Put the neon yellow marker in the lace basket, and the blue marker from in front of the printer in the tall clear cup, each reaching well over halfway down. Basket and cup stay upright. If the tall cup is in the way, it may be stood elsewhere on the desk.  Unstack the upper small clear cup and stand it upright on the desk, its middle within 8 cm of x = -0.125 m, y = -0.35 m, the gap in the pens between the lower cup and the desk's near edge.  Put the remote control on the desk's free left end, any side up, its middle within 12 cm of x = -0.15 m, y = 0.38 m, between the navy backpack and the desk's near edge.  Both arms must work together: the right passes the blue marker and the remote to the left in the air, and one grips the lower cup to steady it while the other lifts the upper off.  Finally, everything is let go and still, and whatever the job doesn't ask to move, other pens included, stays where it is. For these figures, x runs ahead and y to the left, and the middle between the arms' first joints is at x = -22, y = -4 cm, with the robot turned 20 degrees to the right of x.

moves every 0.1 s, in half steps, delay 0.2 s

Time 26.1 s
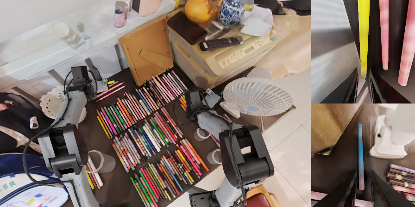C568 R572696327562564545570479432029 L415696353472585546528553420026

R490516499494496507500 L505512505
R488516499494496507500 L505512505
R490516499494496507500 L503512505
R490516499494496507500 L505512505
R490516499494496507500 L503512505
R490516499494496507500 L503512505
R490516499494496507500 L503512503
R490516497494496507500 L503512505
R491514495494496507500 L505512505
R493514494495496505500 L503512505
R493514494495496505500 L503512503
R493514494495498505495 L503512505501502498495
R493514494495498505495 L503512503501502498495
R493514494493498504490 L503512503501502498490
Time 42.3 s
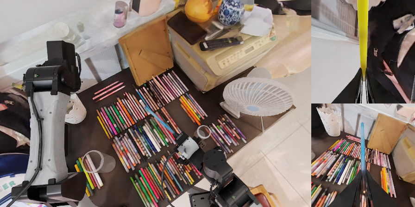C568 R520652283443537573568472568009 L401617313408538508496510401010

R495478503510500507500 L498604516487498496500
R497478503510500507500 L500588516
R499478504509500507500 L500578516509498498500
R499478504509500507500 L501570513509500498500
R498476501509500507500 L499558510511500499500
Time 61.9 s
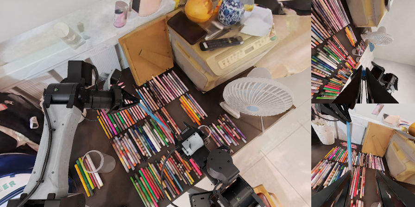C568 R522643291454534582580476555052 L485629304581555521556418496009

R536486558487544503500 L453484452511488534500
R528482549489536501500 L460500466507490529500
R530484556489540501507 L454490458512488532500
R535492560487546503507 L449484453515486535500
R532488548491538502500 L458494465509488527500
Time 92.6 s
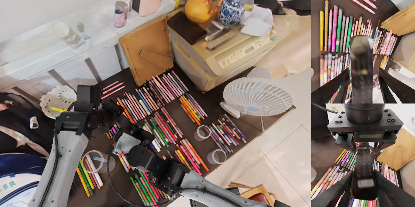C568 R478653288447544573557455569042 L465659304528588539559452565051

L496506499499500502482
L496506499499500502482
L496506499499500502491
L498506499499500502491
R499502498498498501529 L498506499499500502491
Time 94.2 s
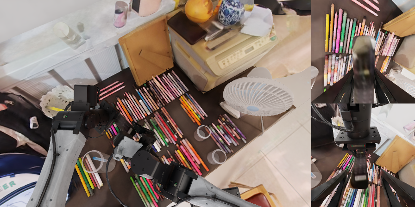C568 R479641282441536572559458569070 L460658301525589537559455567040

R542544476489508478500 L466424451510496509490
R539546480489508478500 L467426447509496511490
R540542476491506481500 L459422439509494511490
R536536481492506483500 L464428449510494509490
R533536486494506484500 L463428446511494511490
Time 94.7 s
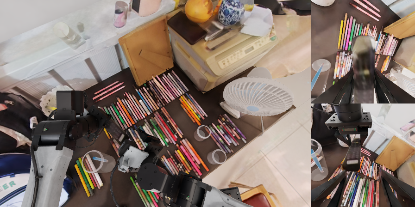C568 R484639276442538572558458570070 L454648292520589541559456568040

R529544492493508481500 L464432442509494513490
R527546491493506481500 L458428434511492513490
R525544492493506481500 L465434447509492511490
R524542496494506484500 L464436442511492513490
R519542499494506484500 L461438439510490515490
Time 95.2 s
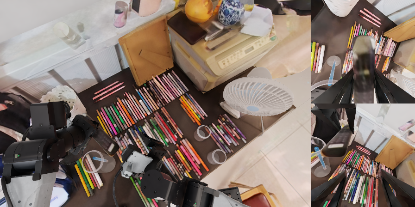C568 R486638274442539572558458569070 L447638283512588546558456569040

R518542501494506484500 L453436431510488517490
R516542500494506486500 L462440442510490515490
R516542500494506486500 L460442441510488515490
R516540500496504486500 L457446438508486517490
R516540502496504484500 L446442431509482519490
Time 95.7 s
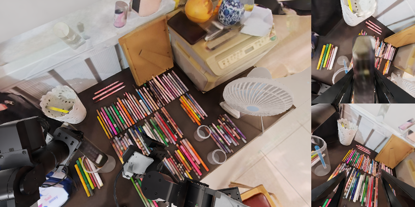C568 R486639274443539572559458569070 L441630274503586550556457571040

R516540502496504484500 L459446445508486517490
R516542502496504484500 L458448443507486519490
R516542502496504484500 L452452441505482518490
R516542502496504484500 L439452435504478522490
R516542502496504484500 L455456446505484520490
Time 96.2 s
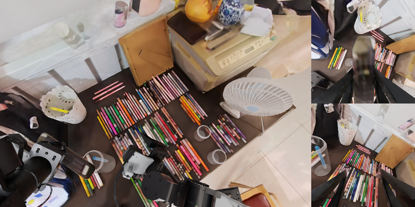C568 R486639274443539572559458569070 L430622263487585552549460577040

R516542502496504484500 L455460444503482519490
R514536502496504486500 L448464442501480519490
R510526501496504491500 L437464435500474521490
R504516501498502493500 L436466430498472522490
R503512503 L439468429496474522490
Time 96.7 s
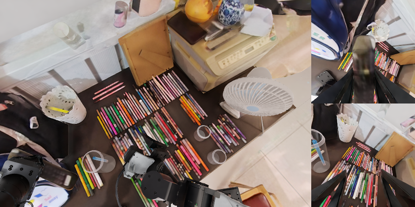C568 R488642274445543572557456569070 L419618253473583548539464585040

R501512502 L440470431494474521490
R501510502 L445476431492474521490
R500510500 L447482429490476520490
R500510500 L448486425489474518490
R500510500 L455496421486476515490
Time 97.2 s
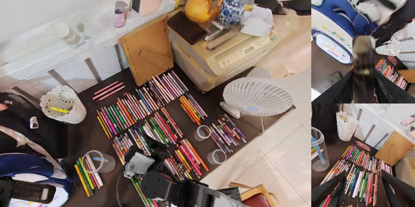C568 R488643274446543572557456569070 L406616240457582536523471593040

R499510502 L464506420484478512490
R501510502 L467514418481478509490
R499508502 L477506442487486511490
R499508502 L482512445487488509490
R499508502 L485522442486488506490
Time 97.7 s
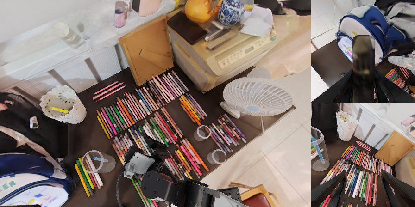C568 R488643274446543572557456569070 L399620223450585517504482598040

R499508502 L486534430484482506490
R498508499 L488524445486488506490
R498508499 L487528451486490504490
R500506500 L487534451486492504490
R499506502 L487550442485490500490
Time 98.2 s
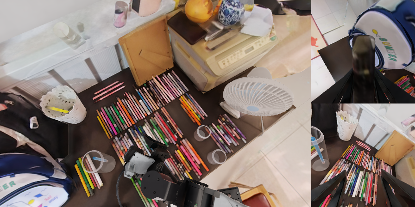C568 R488643274446544572557456569070 L398629212453588505493490599040

R499506502 L490536454489492503490
R499506502 L487534457489494503490
R498506499 L485538456491494504490
R498506499 L489552449489492501490
R498506499 L488540459491494502490
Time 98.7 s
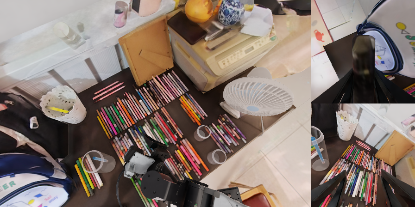C568 R488643274446544572557456569070 L398640204458591497485496599040

R499506502 L488538461491496502490
R499506502 L487540457493494504490
R499506502 L489556449492492500490
R500506500 L490542460494494500490
R498506499 L487540463495498503490
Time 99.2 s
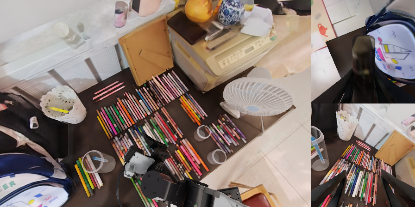C568 R488643274446544572557456569070 L398655194466594492477501597040

R500506500 L485546458495496503490
R499504502 L488562455498494499490
R499504502 L487548465
R500504500 L482546468499500502490
L479552469501502502490
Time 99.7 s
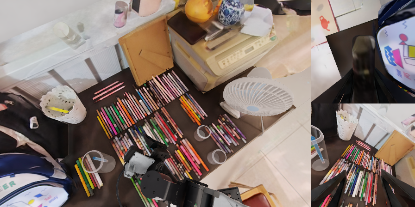C568 R488643274446544572557455569070 L399667187472595489472503596040

L480566467504500501490
L484552475
L480550476505502505490
L478550475504502507490
L480560474505502505490
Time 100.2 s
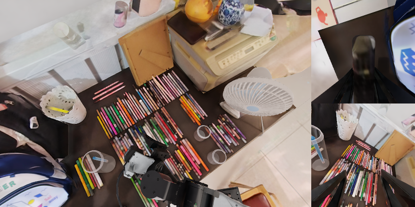C568 R488643274446544572557455569070 L398681181477597491470502595040

L483554479505502505490
L480542484504504509490
L478530490501504511490
L481526493501504511490
L485520496502502509490
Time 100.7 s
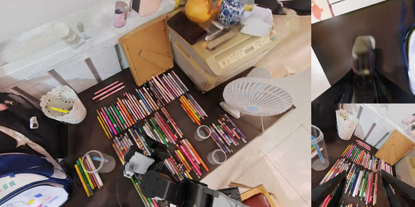C568 R488644274447544572557456569070 L398692178478597493470500595040

L487512496500502506490
L488510497500502506490
L490510499500502506490
L494514500
L495516503
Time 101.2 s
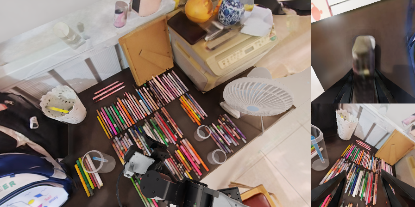C568 R488644274447544572557456569070 L397696177476597493470500595040

L494514500
L494506500
L494500500
L494498500
L494496500
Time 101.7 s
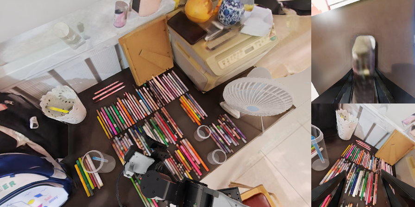C568 R488644274447544572557456569070 L397698177476597493470499596040

L494498500
L494496500
L494496500
L494498500
L494496500
L494498500
L494498500
L494498500
L494496500
L494496500
L494498500
L494498500
L494496500
L494498500
L494498500
L494498500
L494498500
L494498500
L494498500
L494498500
L494498500
L496498501501500502531
L496498501501500502531
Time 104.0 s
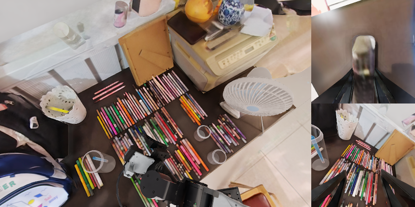C568 R488644274447544572557456569070 L397698177476597494471499596040

L500498500500500500520
L508502502
L512502503502498494500
L513502504502498494500
L515486504502498492500
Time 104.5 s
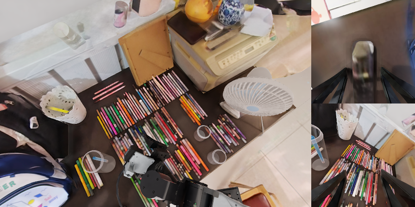C568 R488644274447544572557456569070 L394698177472596494471498596069

L517470505502498492500
L520442503502498492500
L516416502
L516414502
L525428509503500490500
L532454513504500487500
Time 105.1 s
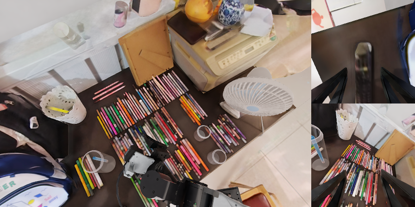C568 R488644274447544572557456569070 L393687176469595493471498596069

L532468513504498487500
L526478509503498488500
L521484506502498492500
L517486505500498494500
L514486502
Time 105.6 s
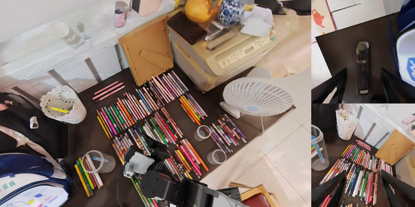C568 R488644274447544572557456569070 L396683178472596495471497596069

L514486502
L514488502
L512488501
L512488501
L512488501
L512488501
L512488501
L510488501
L506490500
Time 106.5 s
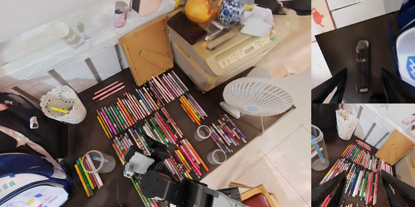C568 R488644274447544572557456569070 L397682178473596495471497596069

L506496500
L504498499
L505498497
L503498497
L503498497
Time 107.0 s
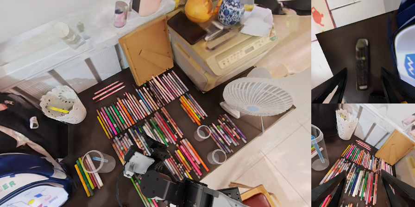C568 R488644274447544572557456569070 L397681178474596495471497596069

L501498496
L501498496
hold
hold
hold
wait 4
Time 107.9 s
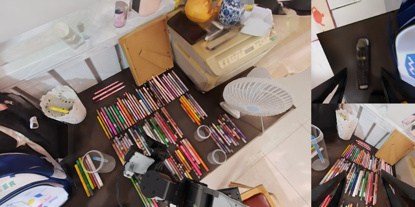C568 R488644274447544572557456569070 L397681178474596494471498596069

hold
hold
hold
hold
hold
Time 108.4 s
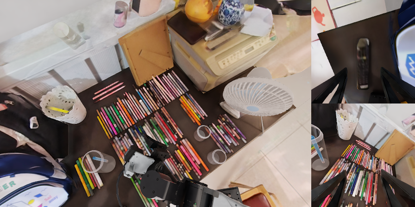C568 R488644274447544572557456569070 L397681178475597494471498596069

hold
hold
hold
hold
hold
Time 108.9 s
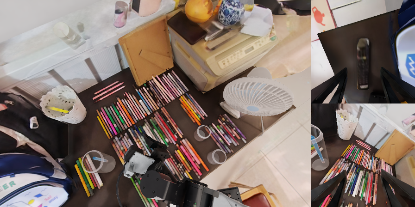C568 R488644274447544572557456569070 L397681178475597494470498596069

hold
hold
hold
hold
hold
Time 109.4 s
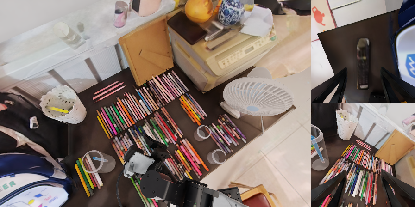C568 R488644274447544572557456569070 L397681178475597494470498596069

done
